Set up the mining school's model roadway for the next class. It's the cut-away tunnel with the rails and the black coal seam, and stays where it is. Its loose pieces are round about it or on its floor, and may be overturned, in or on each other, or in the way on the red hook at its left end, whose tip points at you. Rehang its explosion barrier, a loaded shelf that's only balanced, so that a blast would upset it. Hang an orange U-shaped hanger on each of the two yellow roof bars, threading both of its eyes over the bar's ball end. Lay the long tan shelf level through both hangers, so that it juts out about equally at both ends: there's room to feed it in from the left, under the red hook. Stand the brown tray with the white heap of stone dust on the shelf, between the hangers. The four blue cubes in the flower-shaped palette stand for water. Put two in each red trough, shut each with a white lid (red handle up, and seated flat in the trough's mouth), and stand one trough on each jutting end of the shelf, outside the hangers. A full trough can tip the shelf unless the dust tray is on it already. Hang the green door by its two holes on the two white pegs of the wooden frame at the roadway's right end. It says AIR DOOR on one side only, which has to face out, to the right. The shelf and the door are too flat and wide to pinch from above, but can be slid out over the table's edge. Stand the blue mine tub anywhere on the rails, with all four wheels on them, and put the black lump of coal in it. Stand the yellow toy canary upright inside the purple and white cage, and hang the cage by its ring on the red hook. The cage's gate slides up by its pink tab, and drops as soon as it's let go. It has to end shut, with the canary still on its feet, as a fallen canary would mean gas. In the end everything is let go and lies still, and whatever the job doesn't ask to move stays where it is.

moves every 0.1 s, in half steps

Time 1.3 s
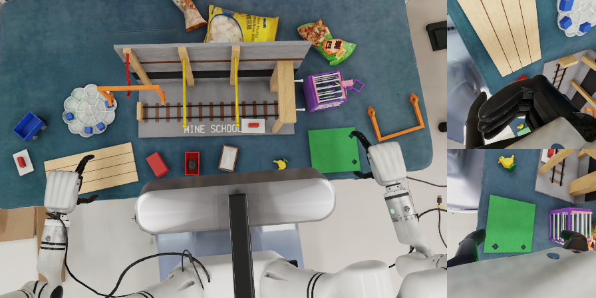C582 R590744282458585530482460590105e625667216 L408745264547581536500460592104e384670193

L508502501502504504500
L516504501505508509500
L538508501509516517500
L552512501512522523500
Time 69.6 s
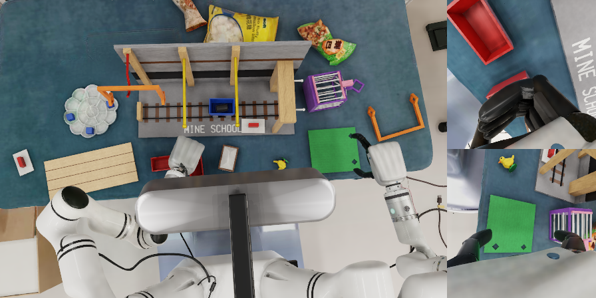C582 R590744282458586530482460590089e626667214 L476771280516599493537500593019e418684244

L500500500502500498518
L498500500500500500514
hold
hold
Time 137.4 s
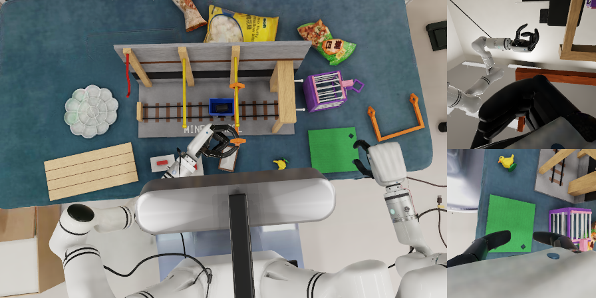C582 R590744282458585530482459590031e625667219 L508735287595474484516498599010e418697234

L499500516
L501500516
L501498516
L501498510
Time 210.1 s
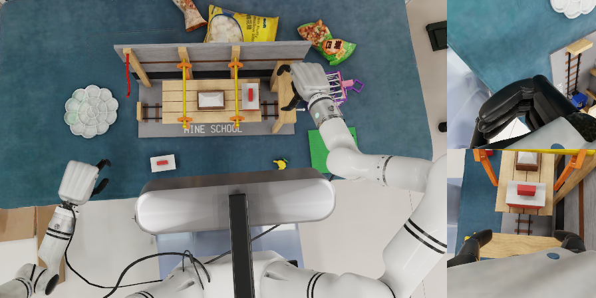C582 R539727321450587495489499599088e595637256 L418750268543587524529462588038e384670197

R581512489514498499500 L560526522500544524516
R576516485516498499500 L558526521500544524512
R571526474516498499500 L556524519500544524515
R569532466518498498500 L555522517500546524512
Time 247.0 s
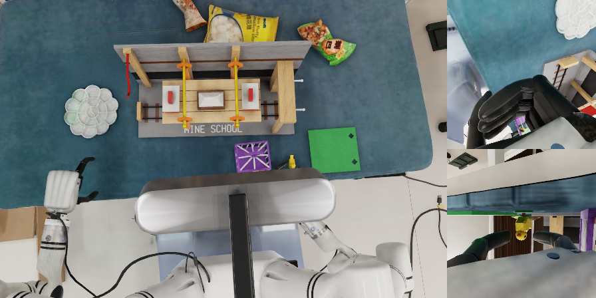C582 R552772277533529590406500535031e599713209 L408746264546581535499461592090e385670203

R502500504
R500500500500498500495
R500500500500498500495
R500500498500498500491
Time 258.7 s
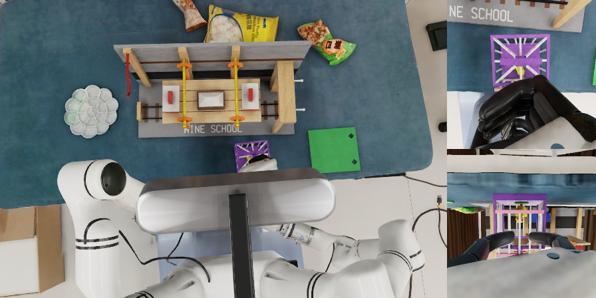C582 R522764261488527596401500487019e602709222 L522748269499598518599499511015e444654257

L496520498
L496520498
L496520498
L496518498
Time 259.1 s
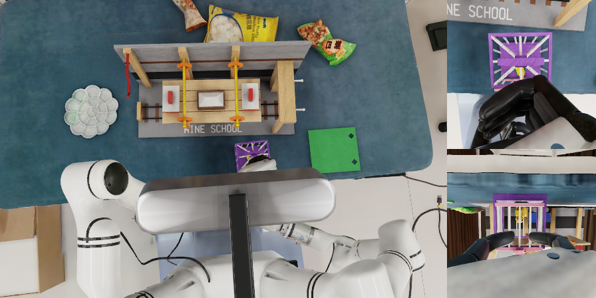C582 R522764261488527596401500487019e602709222 L521751269499598518599499511015e444656257

L498512496
L498508496
L496506498
L496506498
L496504498
L496504498
L498504498
L498504498
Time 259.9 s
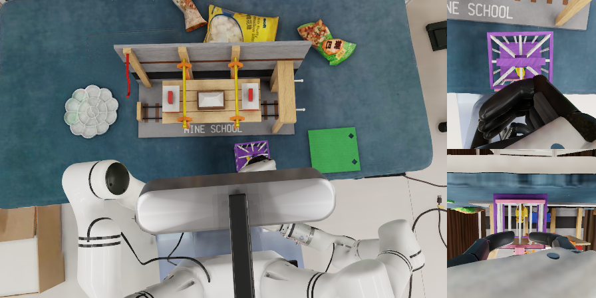C582 R522764261488527596401500487020e602709222 L521752269498598518599500511015e444657257

hold
hold
L500500500500500500529
L500500500500500500529
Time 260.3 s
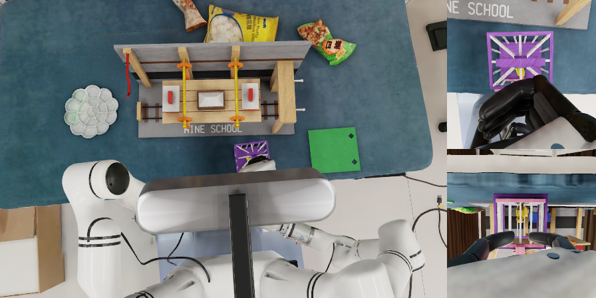C582 R522764261488527596401500487020e602709222 L521752269498598517599500511024e444657257

L500500500500500500519
L500500500500500500506
hold
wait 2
L500478496
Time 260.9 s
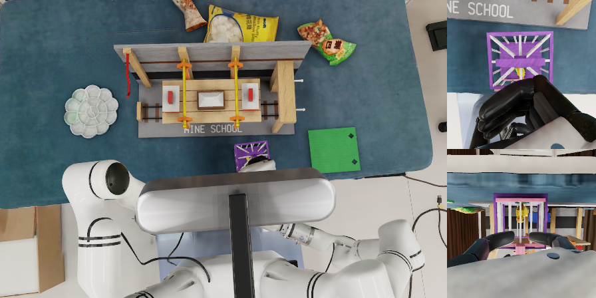C582 R522764261488527596401500487020e602709222 L521752268498599517599500512034e444656257

L501454492
L505440494
L504438498
L504462500
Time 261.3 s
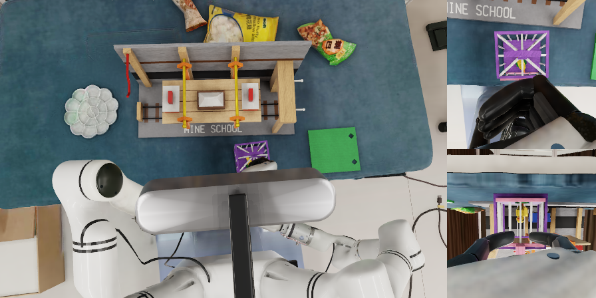C582 R522764261488527596401500487020e602709222 L521742267498599517599500512034e444648256

L504484504
hold
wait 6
R508500499496502504500 L496498500496496496500
R516498497493504507500 L494498499493494493500
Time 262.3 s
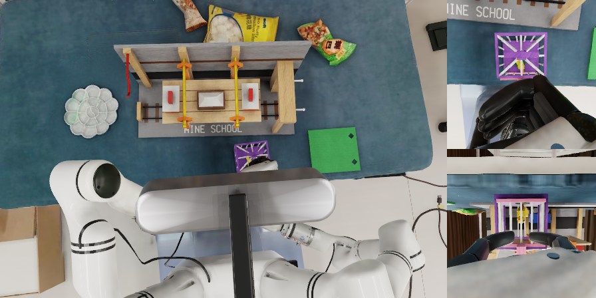C582 R523764261488529595401498488020e602709222 L521741267499599515599499513034e442648256

R534494497487510515500 L486494501485486487500
R547492496480514520500 L482490502480480482500
R560488501476518526500 L477490506476474478500
R566486508473520530500 L477488506474472474500
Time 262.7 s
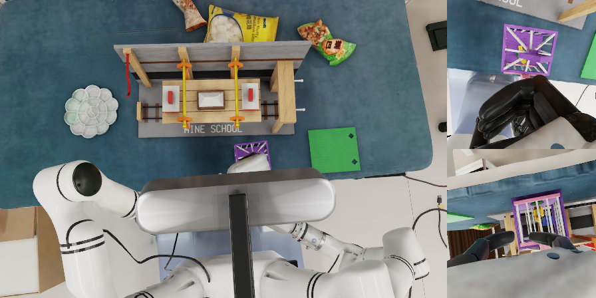C582 R533763260491542590402481500020e604708218 L518739267512599500595488528034e433651255

R565482514473520530500 L473490506472472473500
R563480518473520530500 L473490508472472473500
R562480522473522530500 L473490510472472473500
R562480524473522530500 L473490510472472473500
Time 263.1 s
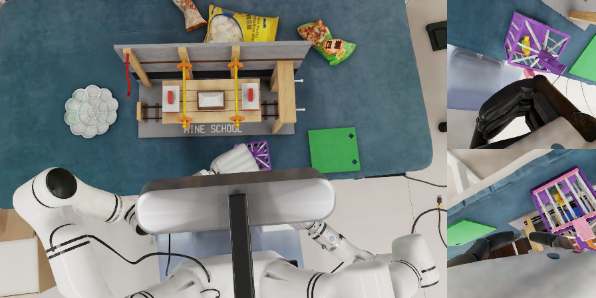C582 R545759263492559580410462519020e608705215 L513737267533593484584479550034e421658251

R562478526473522530500 L471490513474470476496
R562476528473522528500 L472490516474470476500
R562478528473522528500 L476492516472470475500
R562480528473522530500 L478496520474468476500
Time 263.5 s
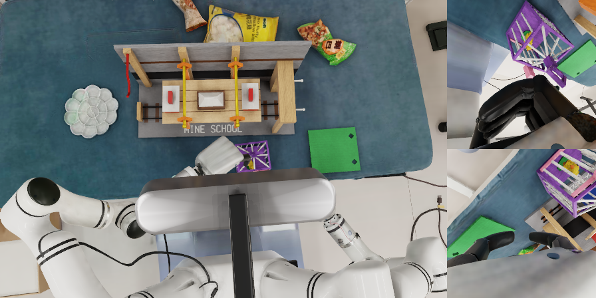C582 R557755268488573567424450541020e614698214 L508735270553581475567478571034e412663247

R562478528473522530500 L482500522474468476500
R564478530473522528500 L486502521472468477500
R564480530473520528500 L488504521472468477500
R562480528473520528500 L492504519472468475500
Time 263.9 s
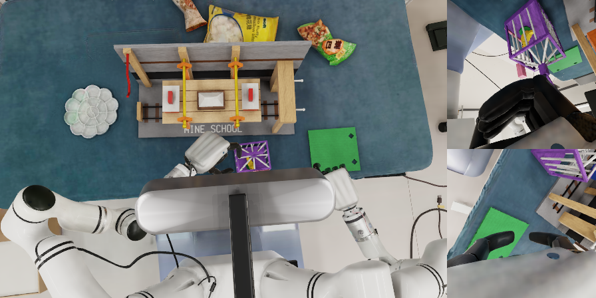C582 R569751273479582553444446562020e619690214 L505735275571565475546484588034e409669243

R560478530473520528500 L494508520472468477500
R560478530473520528500 L496508520470468477500
R560480530473520528500 L500508522470468477500
R560480530473520528500 L502510524472468477500
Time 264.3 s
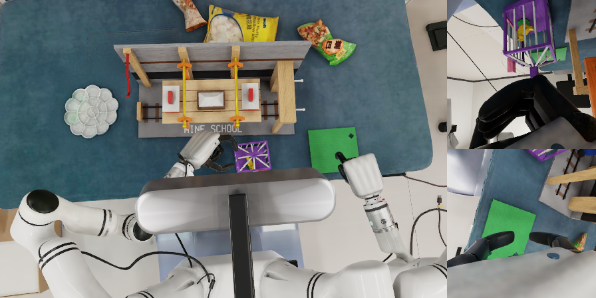C582 R581747278467586539466451580020e623678216 L505737279586548481523498597034e409675241

R554482527476518524500 L502506520476472480500
R548482524478516520500 L503506516479478484500
R534488519485512515500 L511506509487486491500
R523490514491508509500 L520510504493492493500
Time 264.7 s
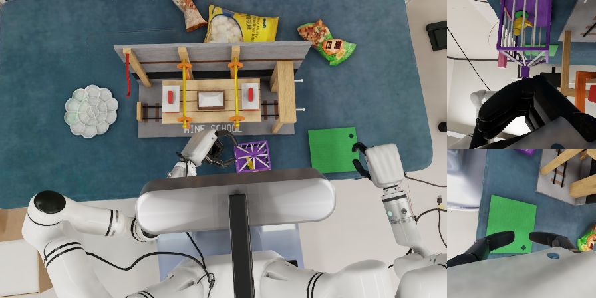C582 R590744281458586530481459589020e625669219 L506738282592537488510508599034e410679241

R509496507496502504500 L516506499
R503496506 L506502499
R500498504
R498498504
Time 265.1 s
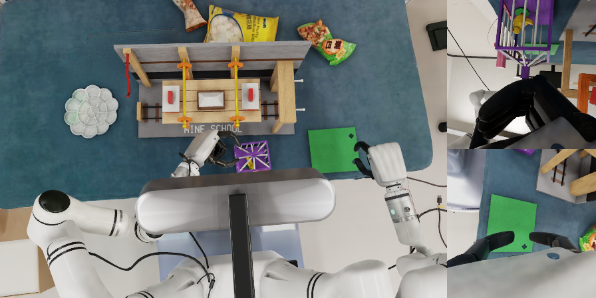C582 R590744282458586529482460590020e625667219 L508738282592536488509509599034e412681242

R498498504
R498498504
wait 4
L520510498
L541518496
L543516492
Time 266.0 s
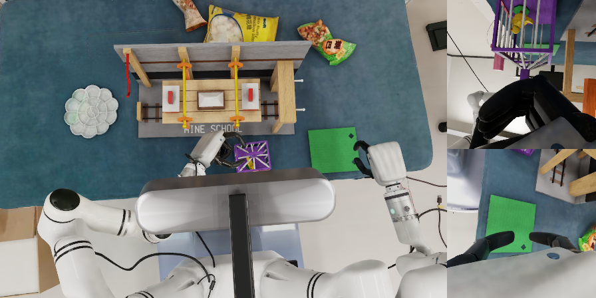C582 R590744282458586530482460590020e625667219 L512741281593536488509509599034e416684242

L533512493
L516506497
L506502499
L500500502502500502467
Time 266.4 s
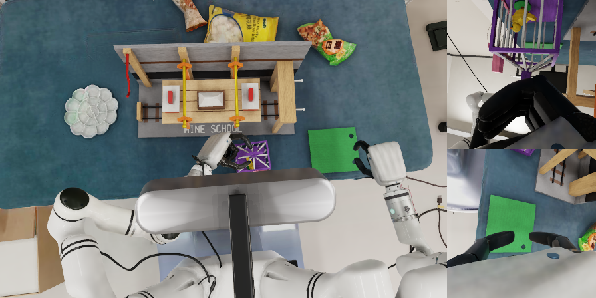C582 R590744282458586530482460590020e625667219 L516742281593536488509509599020e419686243

L500502500502502502467
hold
hold
hold
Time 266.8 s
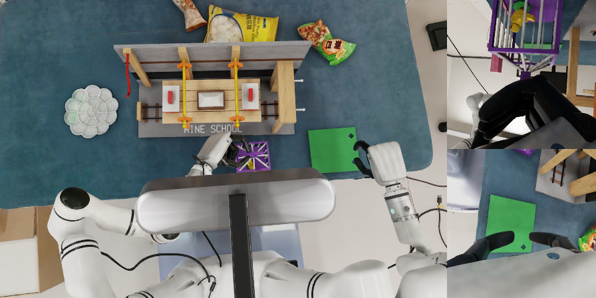C582 R590744282458586530482460590020e625667219 L516742281592536488509509599007e419686243

L498484500
L498466500
L500442504
L499432506
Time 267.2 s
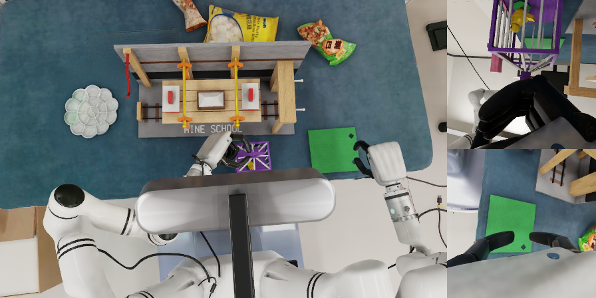C582 R590744282458586530482460590020e625667219 L516734280592537487510510599007e418682245

L499456506
L500484504
hold
hold
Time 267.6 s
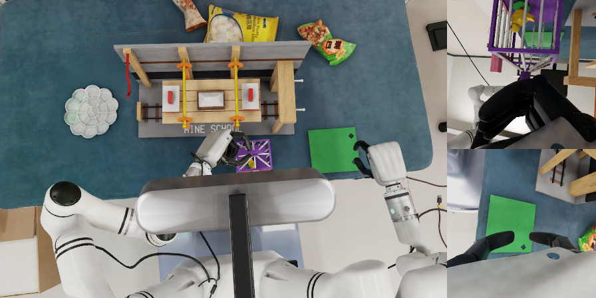C582 R590744282458586530482460590020e625667219 L516731281592537487510509599007e417679246

hold
L486502497502500498497
L470506493506500497497
L441514485507500495497
L424514479509500495497
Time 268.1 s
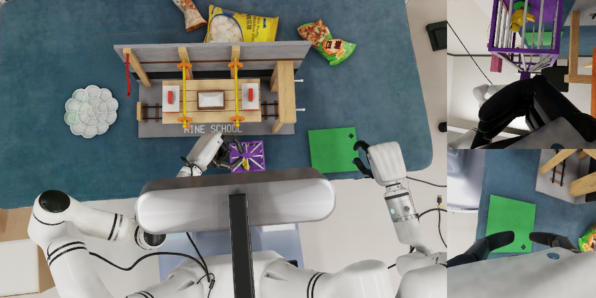C582 R590744282458586530482460590020e625667219 L508732278593534488511504599007e410680240

L398512477506502497497
L384506475
L375506485504502504497
L378502491501504506497
